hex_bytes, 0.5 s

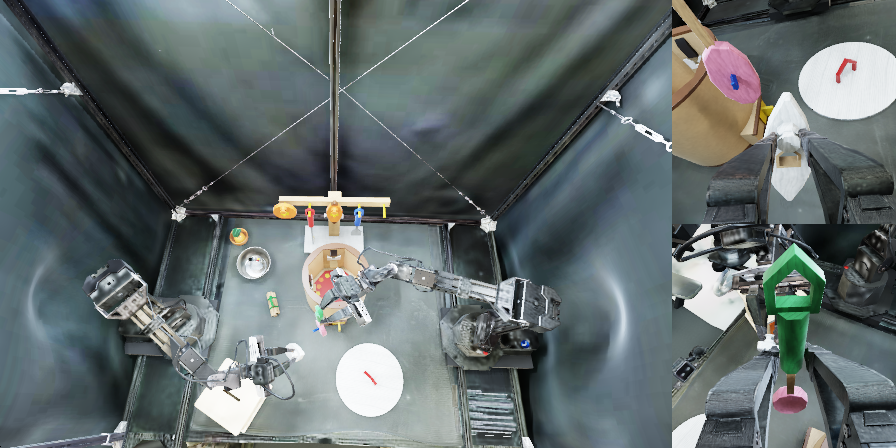R -26 917 192, -80 40 -44, -48 1 88, 18. L -111 1047 114, 84 46 29, 17 28 -94, 16. Camera 1252, 1 90 44, 100 -1 0

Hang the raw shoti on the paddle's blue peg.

800800800800800800FFF8826A77BA9D4A9B50EFFF
